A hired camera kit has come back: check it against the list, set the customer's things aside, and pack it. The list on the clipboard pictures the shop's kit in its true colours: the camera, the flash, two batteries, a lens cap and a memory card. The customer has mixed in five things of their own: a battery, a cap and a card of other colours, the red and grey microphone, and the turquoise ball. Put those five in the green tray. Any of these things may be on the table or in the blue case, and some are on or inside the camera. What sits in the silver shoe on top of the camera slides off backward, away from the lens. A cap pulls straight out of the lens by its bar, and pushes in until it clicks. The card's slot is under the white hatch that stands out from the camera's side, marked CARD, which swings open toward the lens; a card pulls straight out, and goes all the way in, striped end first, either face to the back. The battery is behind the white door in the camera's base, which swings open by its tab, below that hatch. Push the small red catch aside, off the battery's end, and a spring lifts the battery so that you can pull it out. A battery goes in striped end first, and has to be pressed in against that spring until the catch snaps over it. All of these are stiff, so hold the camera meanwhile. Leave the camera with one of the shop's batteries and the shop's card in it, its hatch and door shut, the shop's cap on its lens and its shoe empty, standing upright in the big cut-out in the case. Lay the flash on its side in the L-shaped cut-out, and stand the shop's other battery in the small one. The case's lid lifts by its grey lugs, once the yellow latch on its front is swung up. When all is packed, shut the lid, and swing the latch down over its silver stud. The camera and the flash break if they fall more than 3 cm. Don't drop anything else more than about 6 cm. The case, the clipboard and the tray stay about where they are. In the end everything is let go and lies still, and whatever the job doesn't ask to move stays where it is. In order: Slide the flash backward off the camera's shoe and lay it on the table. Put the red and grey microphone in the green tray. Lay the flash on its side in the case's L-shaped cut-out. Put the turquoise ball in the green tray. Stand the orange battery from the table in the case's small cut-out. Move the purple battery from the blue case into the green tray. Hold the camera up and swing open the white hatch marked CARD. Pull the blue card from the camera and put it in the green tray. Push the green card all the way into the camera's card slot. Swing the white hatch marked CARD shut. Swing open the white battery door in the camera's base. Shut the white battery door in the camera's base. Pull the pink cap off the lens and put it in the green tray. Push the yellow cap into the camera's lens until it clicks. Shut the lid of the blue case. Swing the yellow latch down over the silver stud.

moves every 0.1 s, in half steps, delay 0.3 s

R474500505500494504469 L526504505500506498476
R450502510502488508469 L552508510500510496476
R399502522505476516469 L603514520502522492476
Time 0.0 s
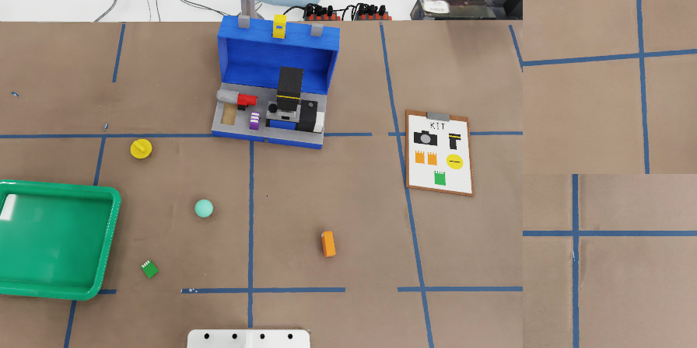C570 R703667322506600502600494501088 L274649322498600492600501491088

R355502531507468524490 L647520529502530488490
R321502537507460530483 L679524533501538484487
R301502541509456534500 L701528537501542482500
R287502544509452534500 L714528538503544482500
R282502546511450536500 L720528542503546482500
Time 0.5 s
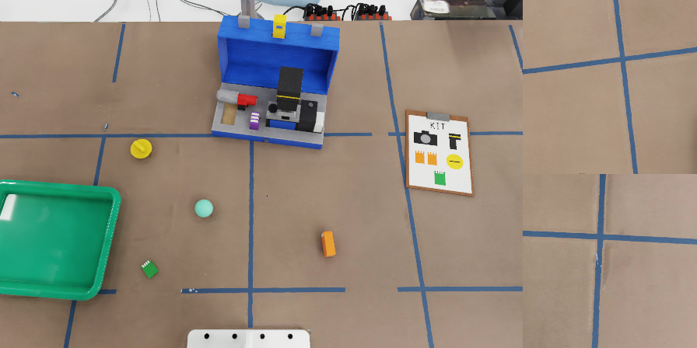C570 R691668325499600504599501511057 L286651324501600493598498482064

R279502544513450536500 L724528542503546482500
R277502544515450535500 L724530542505546482500
R279502544517452535500 L726530542505546480500
R279502542517452533500 L726530540505546480500
R279502542519452533500 L726528540505546480500
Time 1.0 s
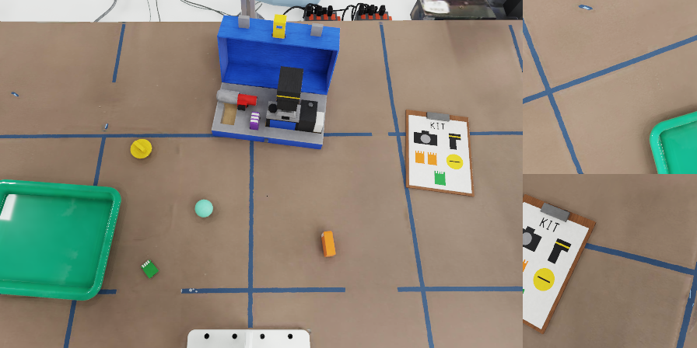C570 R662668331481598507593515533056 L314655330508599493592490462064

R279502542521454533500 L726528540507544482500
R279502542523454533500 L726528540507544482500
R281502542525456535500 L724530540509544482500
R281502542527456535500 L724530540509544482500
R281502542527456535500 L724530540509546482500
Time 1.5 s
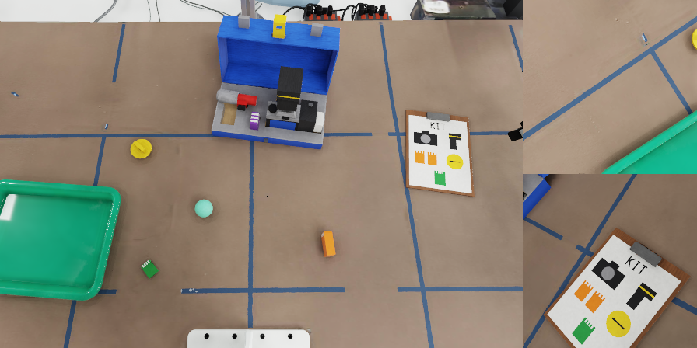C570 R629669338463592509578526557056 L348660336516599493579483441064

R279502542529458533500 L724530540509544482500
R279502542531458533500 L726530540511544482500
R279502542533460533500 L726530540511544480500
R279502542535462533500 L726530540513544479500
R279500542537462533500 L726530540513544479500
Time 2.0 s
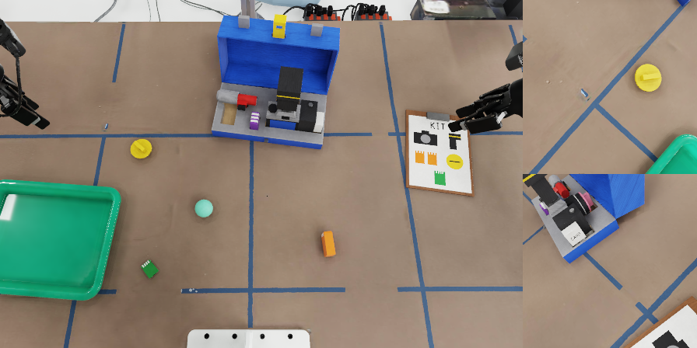C570 R597669345445583511558528576056 L381665342523597493562480424064

R279500542537464533500 L724530540515544481500
R279500542539466533500 L724528540515544481500
R279500542541466532500 L724528540515544481500
R283500542541468532500 L726528540517544481500
R285500542541470532500 L726528540517544481500
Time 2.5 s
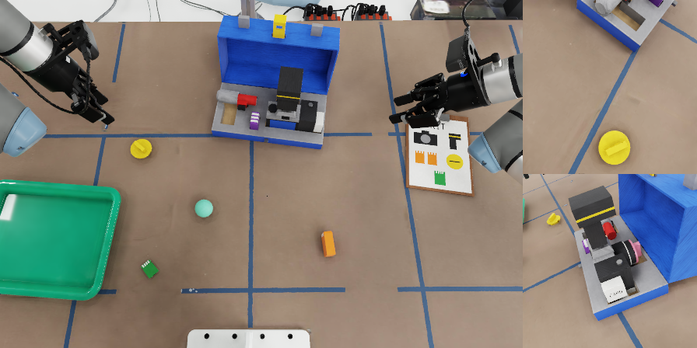C570 R564670352430570512537521591056 L414669349531595493541480411064

R319498535535474527500 L726528540517542481500
R353498527529480523500 L726528538517542481500
R401498518519486515500 L726528538519542481500
R438498510510492510500 L726528538519542481500
R466498505506496506500 L722528538519542481500
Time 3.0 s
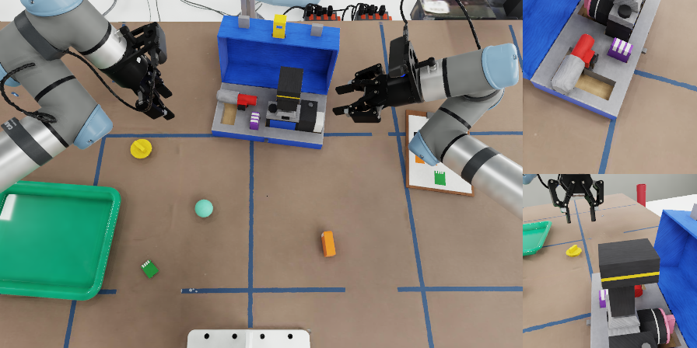C570 R533670358418555513519506598056 L447674355539592493518486403064

R482498501 L720526538519540481500
R490498500 L685522531517534485500
R494498500 L651516524514528487500
R496498500 L603510514510518492500
R496498500 L564506508506512494500
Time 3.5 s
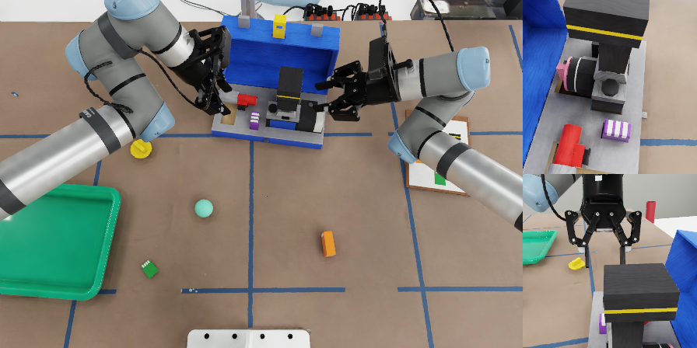C570 R524670360414550513515500599056 L479679361546589493496495400064

R496498500 L536502503504506496500
L520500499
L512498500
L508498498
L506498498
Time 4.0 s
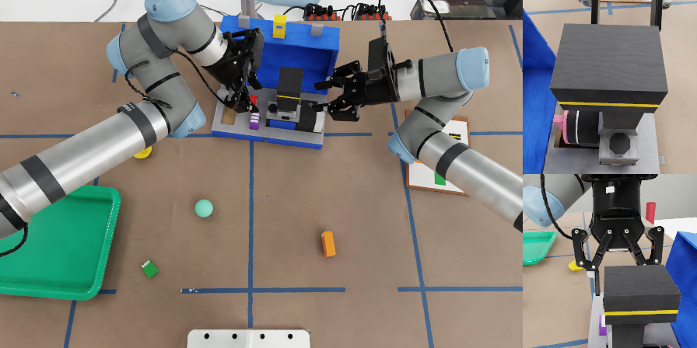C570 R524670360414550513515500599056 L494681364549587493486500401064

L506498498
L506498498
L506498498
L506498500
L504498500
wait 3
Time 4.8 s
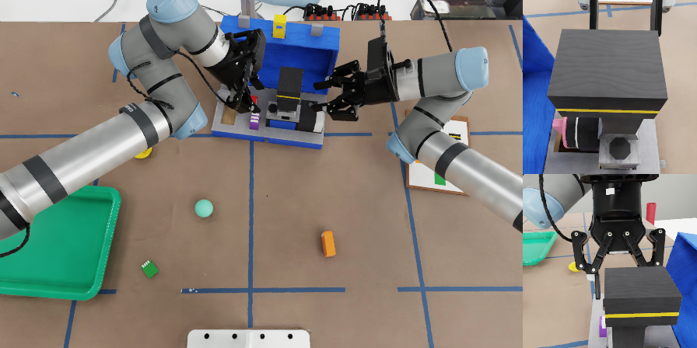C570 R523670360414550513514500599056 L495681364549587493486500401064

R480512505 L512522498
R458524510498498500500 L526542497
R438534512 L536560497
R424540515 L544572494
R428538513 L540568495
R434536510 L536562495
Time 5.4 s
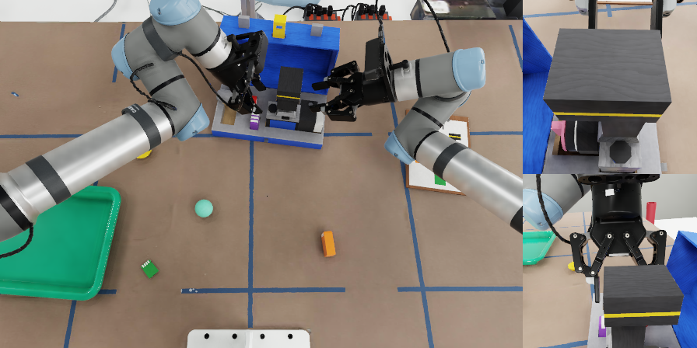C570 R522671360414550512514500599056 L496683363549587493486500401064

R452524508 L526544495
R468516505 L516528497
R482508503 L510516498
R490504500 L504508500
R494500500 L502504500
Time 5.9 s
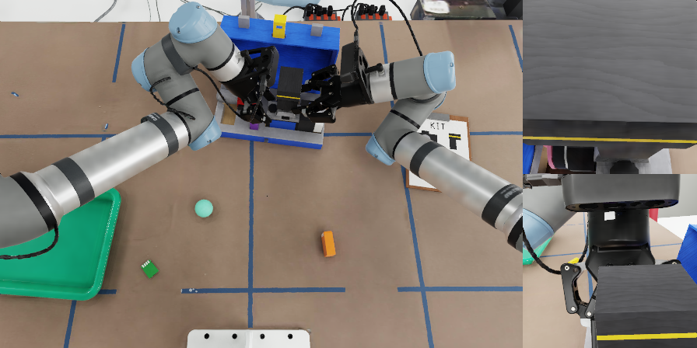C570 R512677362414550511514501599056 L502692363549587493486500401064

hold
hold
hold
R498500500500500500460 L500500500498500500460
R498500500500500500460 L500500500498500500460
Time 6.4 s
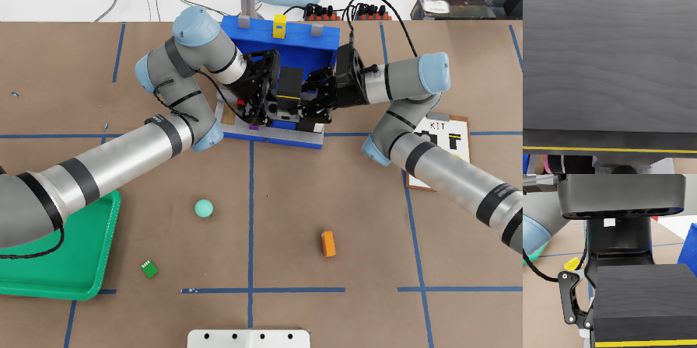C570 R511678362414550511514501599056 L503693363549587493486500401064

R498500500500500498460 L500500500498500500460
hold
R498500500500500500460 L500498502500500500460
R500500498500500500467 L498498502500500500460
R500500498500500500467 L500498502500500500460
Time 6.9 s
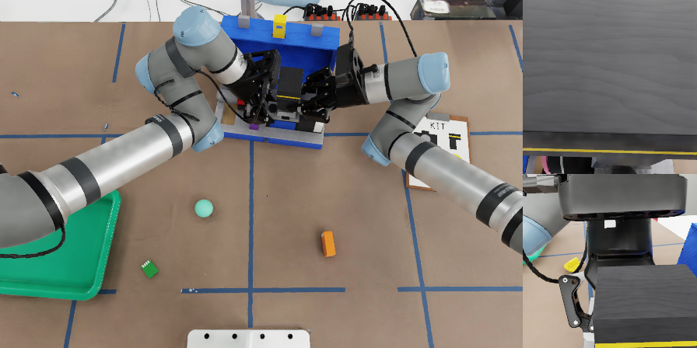C570 R510678362414550512514501599033 L503694362549587493486500401046

R500500498500500500468 L500498502500500500460
L500498500
L500498500
L498498500
L498498500
L498498502
L498498502
L498500502
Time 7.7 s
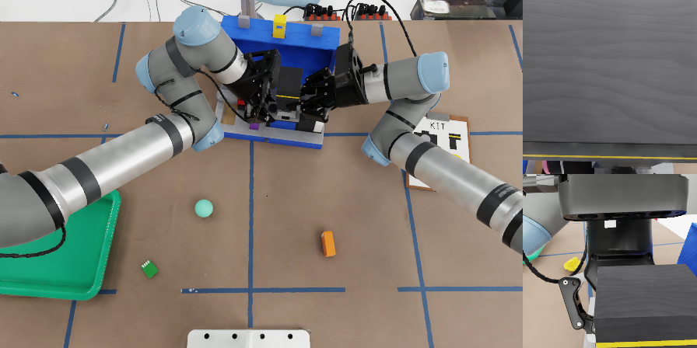C570 R510678362414550512514501599033 L503694362549587493486499401046

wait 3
R500500490
R497500478
R497500468
R495500460
R494500458
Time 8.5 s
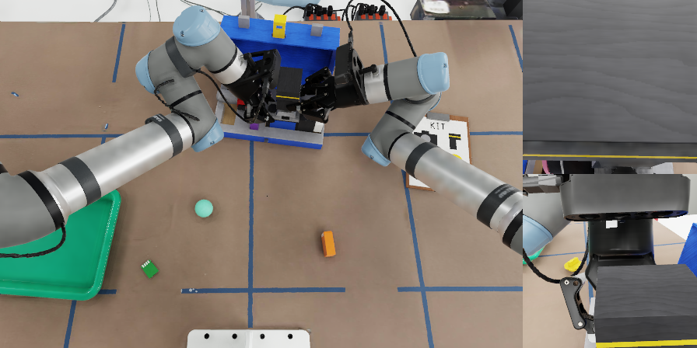C570 R510677362414550512514501599033 L503694362549587492486500401046

R494500456
R497500468
R497500478
R500500488
R500500496
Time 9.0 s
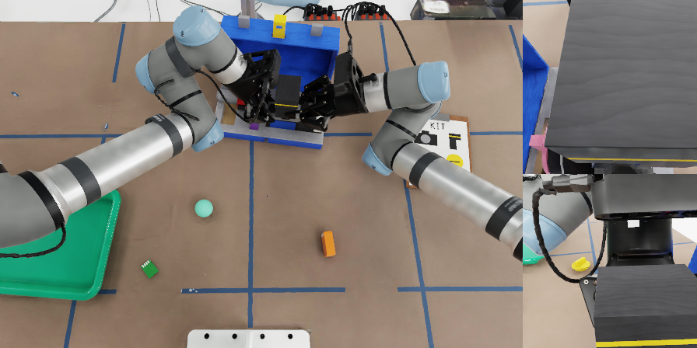C570 R509677356414550511514501599033 L503694362549587492486500401046

hold
hold
hold
hold
L500498500500500500519
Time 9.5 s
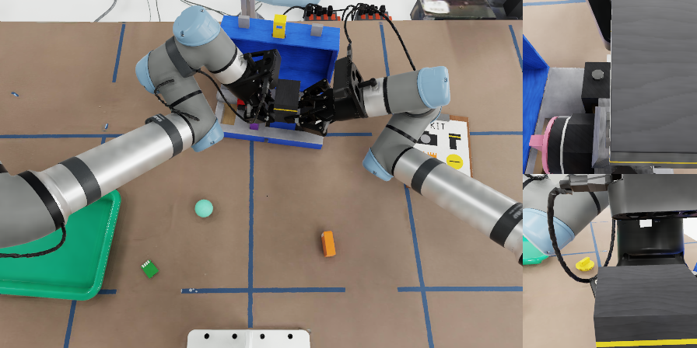C570 R509677354414550511514501599033 L503694362549587492486500401046

L500498500500500500519
L500498500500500500519
L500498500500500500519
L500500500500500500518
hold
hold
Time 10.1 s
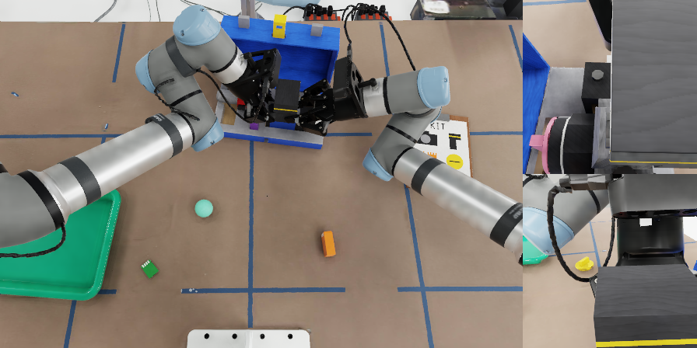C570 R509678354414550512514501599033 L503693363549587493486500401054

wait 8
R509490482490502496490 L490480500
R517480463480506491490 L478460501
R524492443449516480490 L443444518503500518500
R527506429423526469490 L409434539505498536500
R529520421404536458490 L374442563508498564500
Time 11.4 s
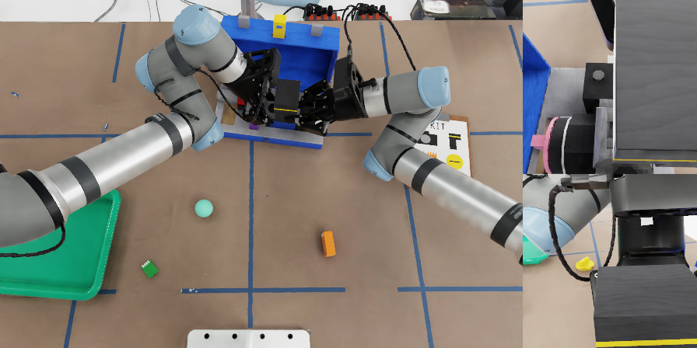C570 R509677353415551511514502599033 L503693363549587493486500401065

R529532415392542450490 L349452582511496588500
R531536413390550442490 L355464577511496588500
R531538411390556436490 L366472569509496580500
R531540411395562430490 L410474547506498556500
R531540409399566424490 L443480530503500536500
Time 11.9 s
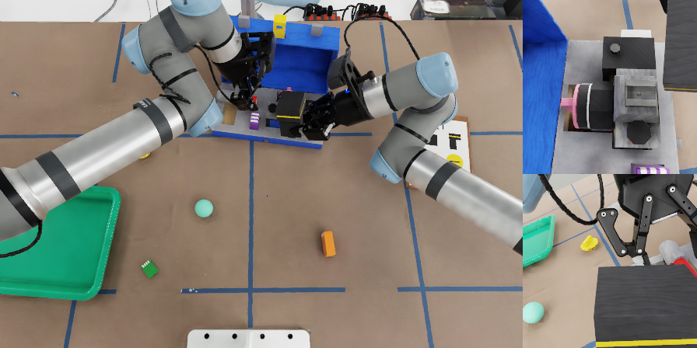C570 R513679344425566499530535589033 L490686369529596496487500401065

R531540407407570419490 L469486517503500520500
R530540405411572415490 L484492509502500510500
R532540405421574409490 L492494506
R530540405426576405490 L496494504
R527542407436574402490 L500494502
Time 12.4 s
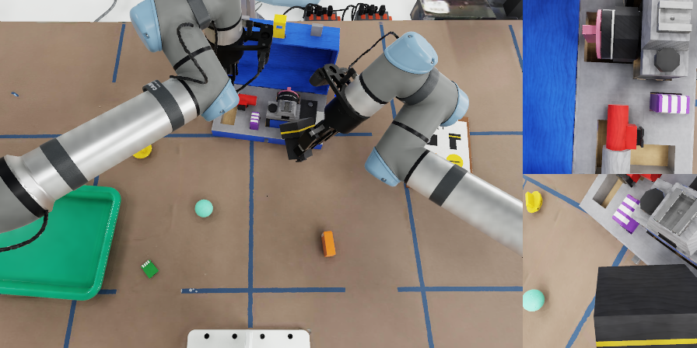C570 R517685331450584478570554546033 L477683376501600499488499401065

R527546409442572402490 L500494502
R521552429457554424490 L500496502
R514558447472538445490
R509560468483522467490
R503560480491512482490
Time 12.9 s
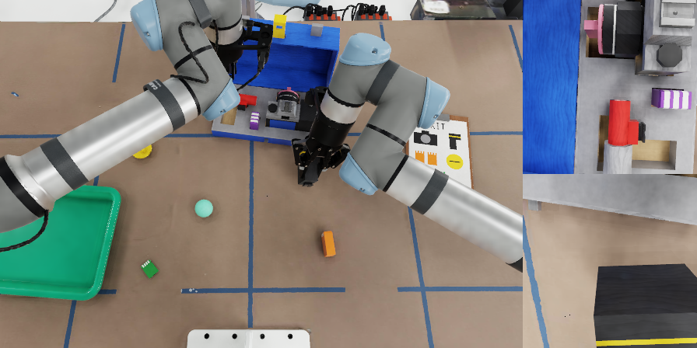C570 R522692318481589459598520497033 L476683376499600500488500401065

R500546488496506490490
R498532494
R498518496
R498510496
R498506496
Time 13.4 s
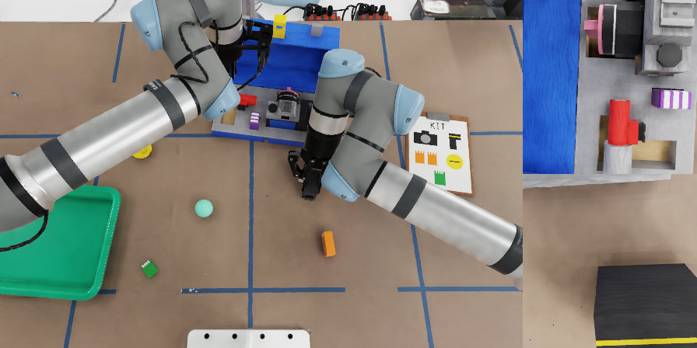C570 R524700313491587452599501483033 L476683376499600500488500401065

R496504496
R496502498
R496502498
R496502498
R498502498
R498502498
R498502496
R498502496
R498502496
R498502496
L500528500502502500486
L500556500504502500486
L500582500506502500486
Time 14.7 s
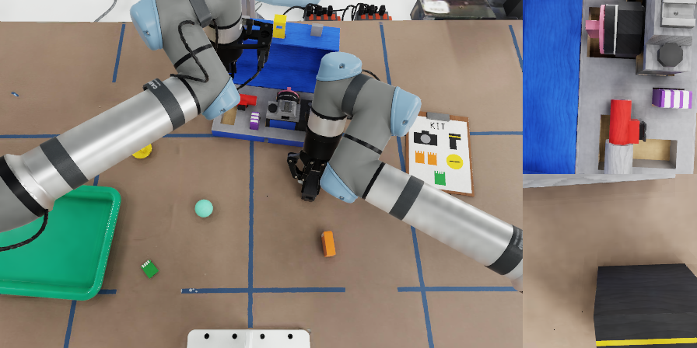C570 R524701313492587452599500483033 L476682377499600500488500401065

L502600498506502502490
L500596498504502502495
L502586498
L502560498
L502540498
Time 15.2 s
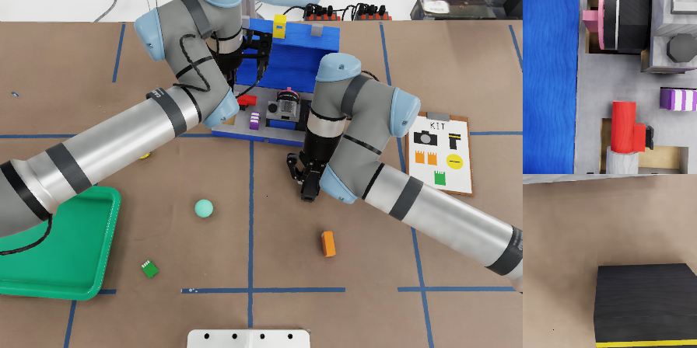C570 R524701313492587452599500483033 L476692377499600503487503401050

L500524498
L500514496
L500508496
L502504496
L500504496
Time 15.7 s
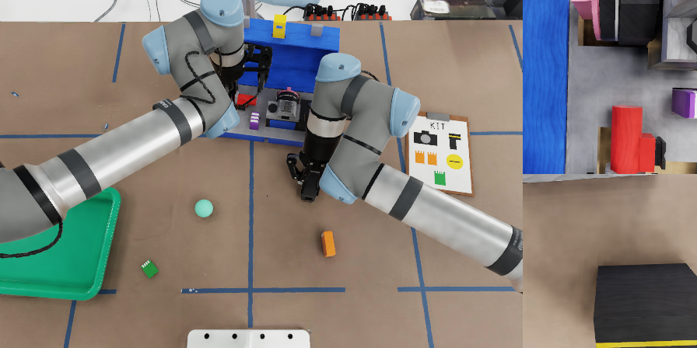C570 R524701313492587452599500483033 L476698377499600503487503401050

L500504498
L500504498
L500504498
L500504498
L500504498
L502502498
L502502498
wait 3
R500500502500500500518 L500500498500500500460
R500500502500500500518 L500500498500500500460
R500500502500500500518 L500500498500500500460
R500500502500500500518
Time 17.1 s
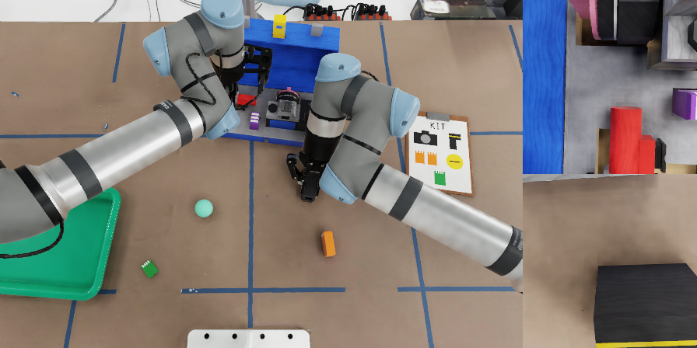C570 R524701313492587452599500483033 L476699377499600503487503401050

R502500500500500500512 L498500500500500500461
L496502500500500500468
L496502500500500500468
L496502500500500500468
L496502500
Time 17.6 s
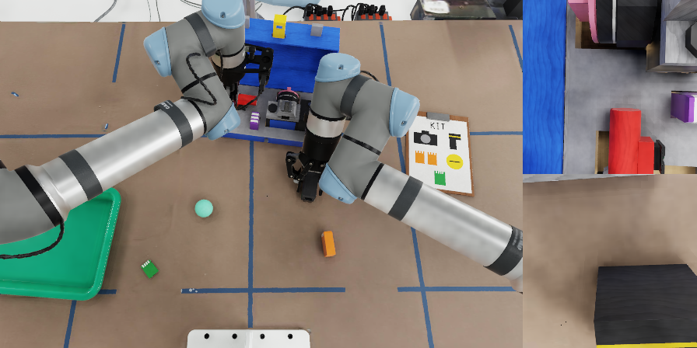C570 R523701313492587452599500483051 L477699377499600503487503401033

L496502500
L496502500
L496502500
L496502500
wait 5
R500478510 L498480502
R503458518 L498458502
R503428524510500500500 L473446485
R501404528522500497500 L453440470
R498416512552500492500 L408456437
R498434496578500487500 L373472413
R497454480599500484500 L344484392498502500490
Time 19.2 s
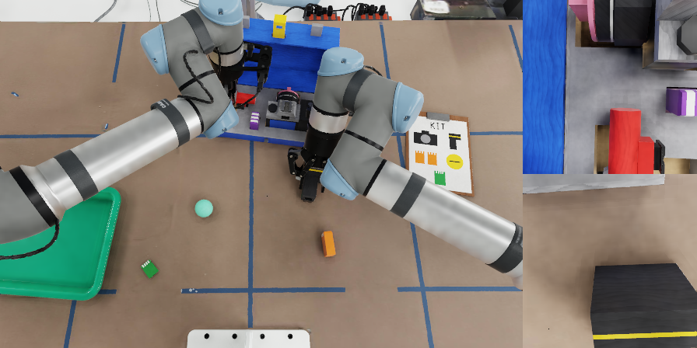C570 R524697314492588452599500483050 L475696376499600503486503401033

R491466468613500482500 L327492380
R489468464621500483500 L317496373
R487466462623500483500 L313500371
R487468466610500486500 L313500369
R489470470594500491500 L313502369498502498490
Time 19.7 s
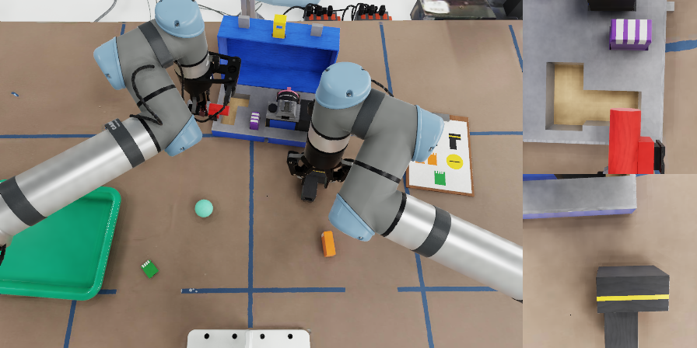C570 R525689314500600490599498484050 L456692363499600503486502401033

R491476478564500494500 L313502369
R491482484540500497500 L315502367
R494490488522500499500 L315502369
R496494492510500500500 L315502369
R498498494 L317502369498502500490
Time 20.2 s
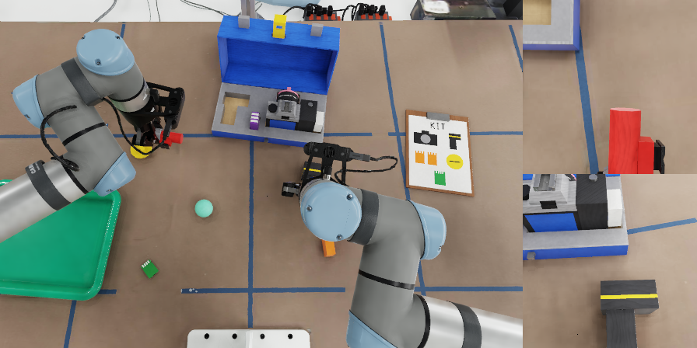C570 R524685310508590542599499483050 L428693344499600502485502401033

R498500496 L317504369
R498500496 L317504369498504500490
R498502496 L317504369
R498502496 L319506369
R498502496 L321506371
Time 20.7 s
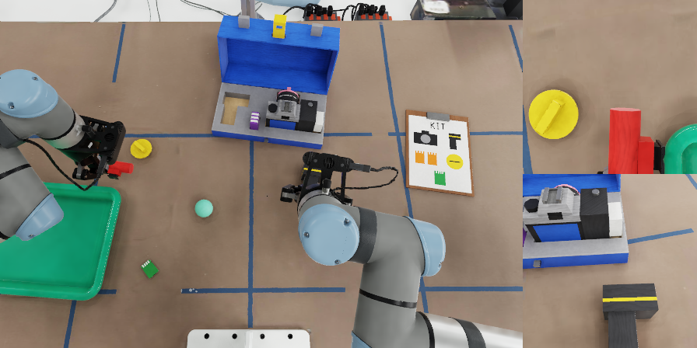C570 R523684309508587548599500483050 L399694324499600501485501401033

L358526395
L393546422
L434560452
L463568473
L481554487
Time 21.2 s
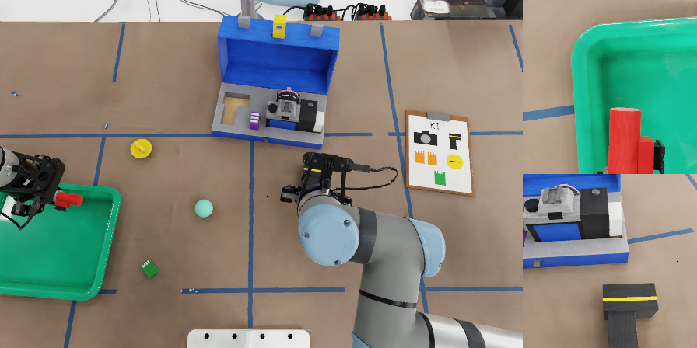C570 R523684309508587548599500483050 L372696305499600500483500401033

L492538494
L498522498
L500512500
L502506502
L504502502
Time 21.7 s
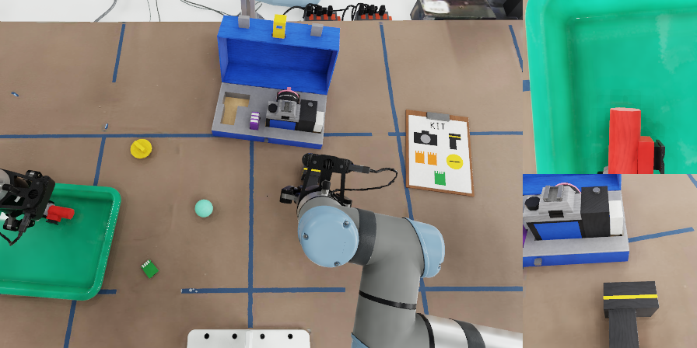C570 R523684308508587548599500483050 L366704301499600500483500401033

L504500502
L504500502
L504500502
hold
hold
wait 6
